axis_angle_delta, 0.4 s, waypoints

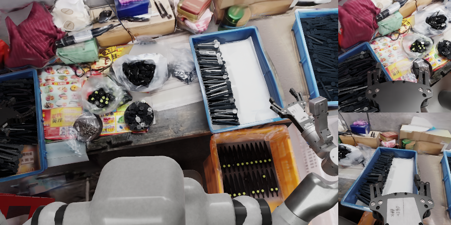R 362 -431 259, 90 35 -26, 37 -93 3, 70. L 357 424 254, 75 -33 -58, -40 -92 1, 70. Camera 25 -38 1141, 32 -2 -95, -3 -100 1

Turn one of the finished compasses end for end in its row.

right position: -1.6 0.1 -2.1; rotation: -0.13 0.94 -0.31 3.3; gripper: 1.8
